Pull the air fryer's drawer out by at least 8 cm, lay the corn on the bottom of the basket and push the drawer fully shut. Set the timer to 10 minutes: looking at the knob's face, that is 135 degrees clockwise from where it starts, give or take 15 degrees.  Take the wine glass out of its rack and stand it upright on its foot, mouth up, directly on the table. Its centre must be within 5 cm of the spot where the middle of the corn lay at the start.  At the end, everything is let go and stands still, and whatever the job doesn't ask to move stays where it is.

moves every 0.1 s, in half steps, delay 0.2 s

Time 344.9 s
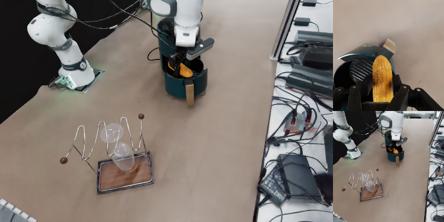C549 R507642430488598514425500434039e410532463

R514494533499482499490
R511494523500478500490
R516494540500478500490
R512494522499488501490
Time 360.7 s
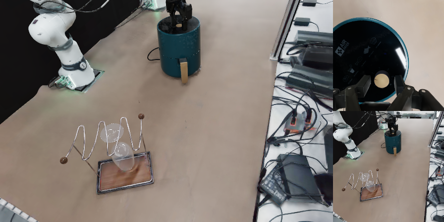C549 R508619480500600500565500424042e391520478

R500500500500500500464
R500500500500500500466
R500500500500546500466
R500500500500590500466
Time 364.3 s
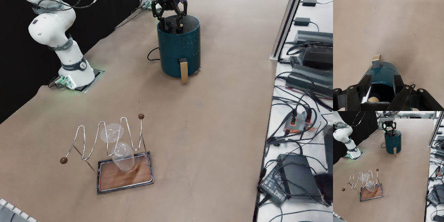C549 R499610461499600500400500509046e381517477

R489498480
R492498488
R493498487
R492498486
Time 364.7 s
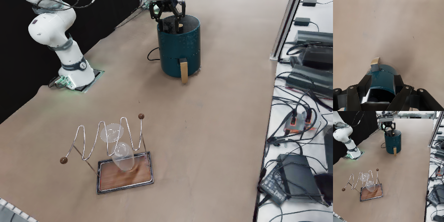C549 R497609456500600500400500509046e380517477

R492498488
R493498490
R495498494
hold
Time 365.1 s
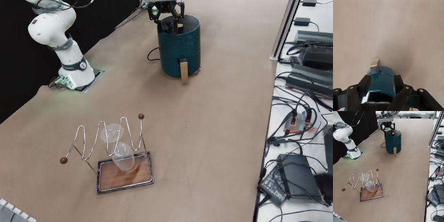C549 R495609454500600500400500509046e379517477

hold
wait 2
R496504498500498500500e500500500
R489514488497494506500e504500499
R475528474491488511500e510502496
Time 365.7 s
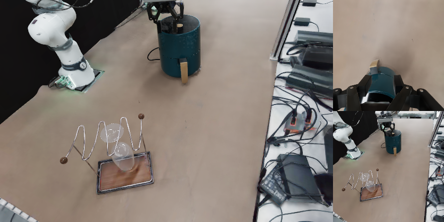C549 R495609453500600500400500508046e379517477

R466540458487484518500e517504495
R454550447486480524500e523504492
R443556436485474531500e527506491
R433556425483468535500e530508488
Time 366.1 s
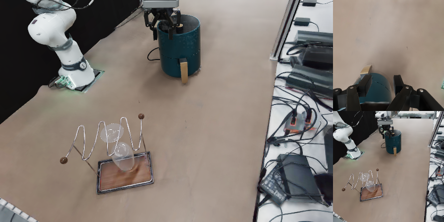C549 R488615447490599493401490499046e380517476

R425556417482466539500e532508487
R415552409484462545500e532510484
R409546399484460550500e536512480
R409536396485458555500e538514479
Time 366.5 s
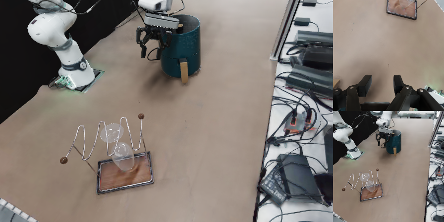C549 R472627431467591476410462478046e386519474

R410526395487456559500e538516476
R415516394491456563500e538518473
R420508391493456566500e538520470
R430498393495458568500e536522469
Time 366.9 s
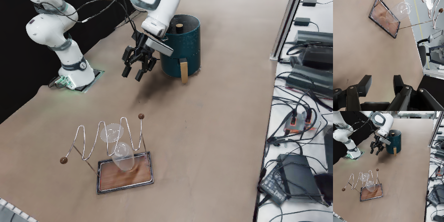C549 R449634407441564451453423457046e395522468

R441490399496458569500e532522467
R457486404496460569500e532524464
R472484408499462569500e531526463
R486484415499464569500e530528461
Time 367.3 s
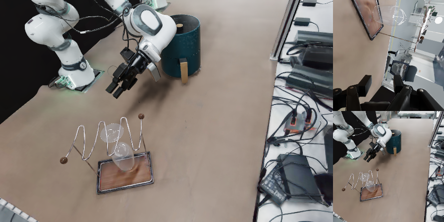C549 R437633388434534433504412452046e401526463

R498484425498464568500e525528463
R511488435498466565500e523528463
R523494446499468561500e520528462
R534498455498472557500e518530461
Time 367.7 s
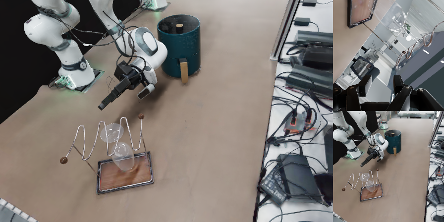C549 R434630371445501416559430461046e407532455

R538504465495472554500e517530462
R540510476495474551500e515530464
R542512483497476544500e510528466
R541512489496480537500e507524469
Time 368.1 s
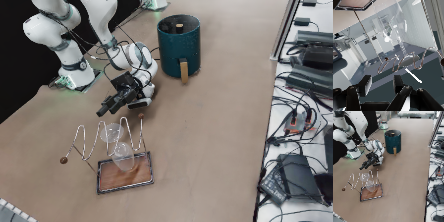C549 R440630362468481407590462477046e411538448

R541514494496482534500e507524472
R537518501496484528500e508524473
R531514504496486523500e504518477
R524510502497488517500e501514483
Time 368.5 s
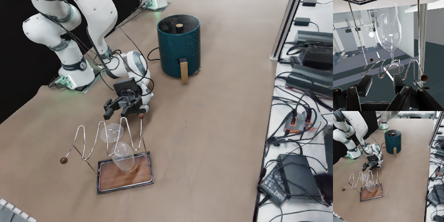C549 R448632361488472405599488491046e412543442

R518510502497490511500e502512487
R513506502498494507500e502508490
R507502502e502504496
hold
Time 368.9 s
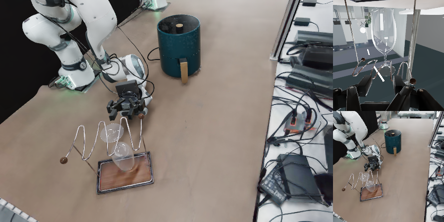C549 R452634361499469405600500499046e413545439

hold
hold
hold
R501502469500500500484
R499504441500500500484
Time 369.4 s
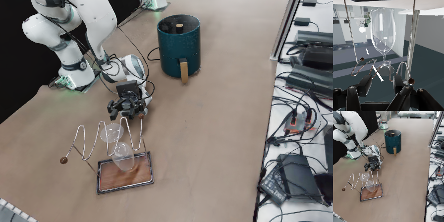C549 R452634362499469405600501499046e412545438

R499506441501500499486
R500508450500500500494
R503504459
R502504449
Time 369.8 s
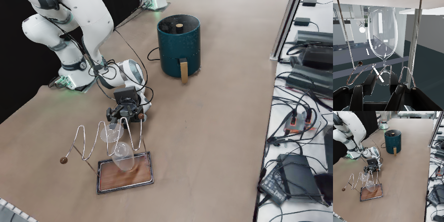C549 R452635351499469405600500499029e411546435

R501506466
R502504479
R504504480
R502504473
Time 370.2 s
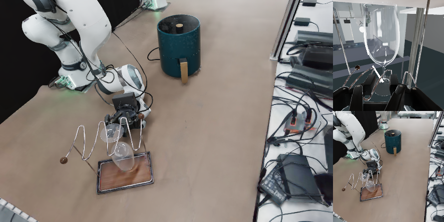C549 R451635344499469405600500499029e410548433

R502504476
R502504482
R502504485
R501504483
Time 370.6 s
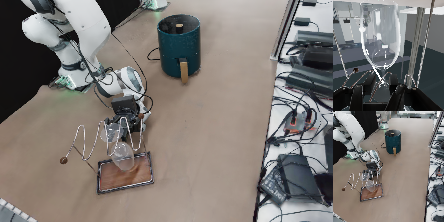C549 R452635340499469405600500499029e410548432

R501504483
R502504485
R503504492
R503504497
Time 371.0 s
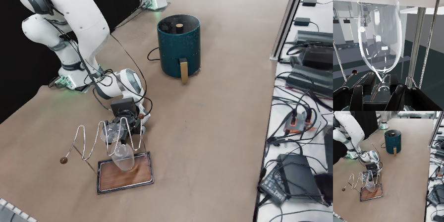C549 R451635337499469405600500499029e409549431

hold
hold
R501502499500500500470
R501500499500500500470
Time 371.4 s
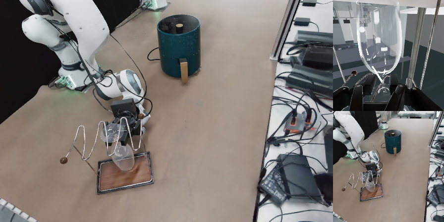C549 R451635336499469405600500499029e409549431

R500500500500500500472
R500500500500500500480
R500500500500500500487
R500500500500500500490
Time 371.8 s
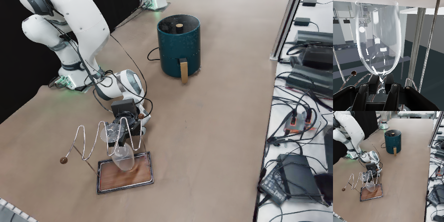C549 R452635336499469405600500499010e410549431

R500500500500500500490
R500500500500500500490
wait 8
R497490517
R495482532
R491476558
R489476570
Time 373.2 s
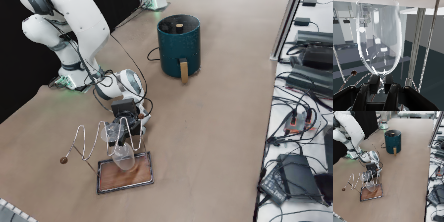C549 R451635339499469405600501499010e410548433

R490486551
R490488551
R488490555
R489490562
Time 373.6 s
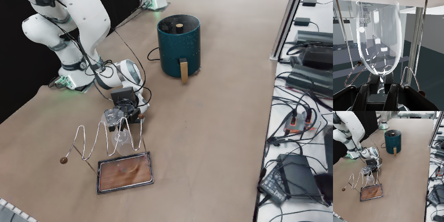C549 R450632349499469405600501499010e409544437

R489490565
R489492562
R488492560
R493492534499486455490
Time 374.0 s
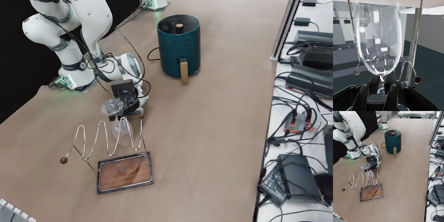C549 R448632361499470405600501499010e410542440

R496492504499472411490
R495496494499470402490
R496498498498468404490
R498498504498468401490
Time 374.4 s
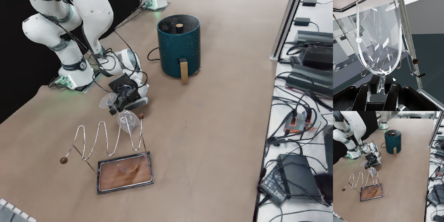C549 R448631367499470405586450515010e409541441

R497498503498468401490
R497496500498468401490
R496496501498468404490
R496498501498468404490
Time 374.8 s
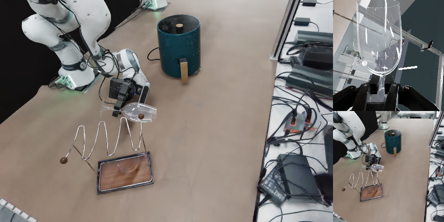C549 R448631367499470405522407529010e407542437

R496498501498468401490
R497498500498470401490
R497496500499470402490
R499496501499468402490
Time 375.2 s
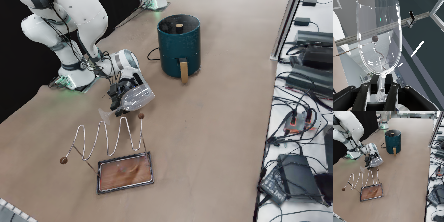C549 R447631367499470405446420526010e404543433

R497496503498468401490
R519510515508478441490
R546524526518486484490
R558520530520486495490
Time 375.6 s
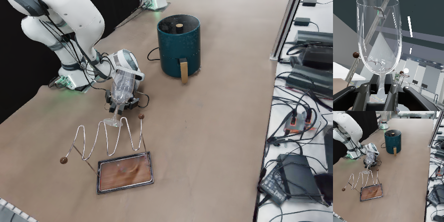C549 R448632368500471404407465511010e401545429

R551518526519488494490
R550526524521488494490
R550522524519488494490
R550518524519488494490
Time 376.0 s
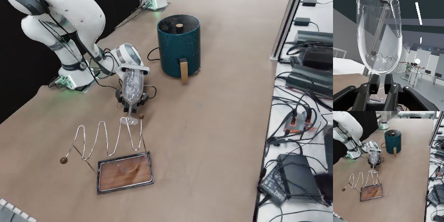C549 R461639375509488401404472494010e400543429

R553522525520486492490
R553522525519488494490
R552520523519488494490
R554524526521486494490
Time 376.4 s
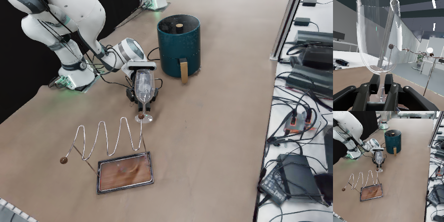C549 R471644380517500402404478483010e399542430

R553522525520486495490
R550522522519488494490
R557524526520488492490
R554524526519488494490
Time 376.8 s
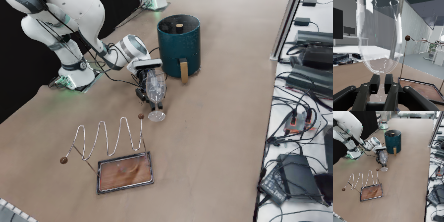C549 R483651386528515405406487470010e397542429

R550524522519488494490e488520473
R546526520517488495490e488522470
R541524514514490495490
R527512508509494497490
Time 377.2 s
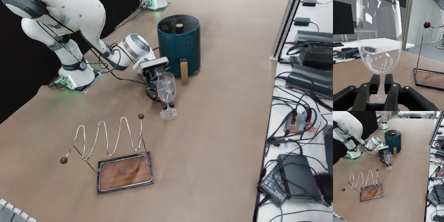C549 R494657392537527411408496460010e397545426

R514512506
R506518503
R506522500500498497490
R506516497
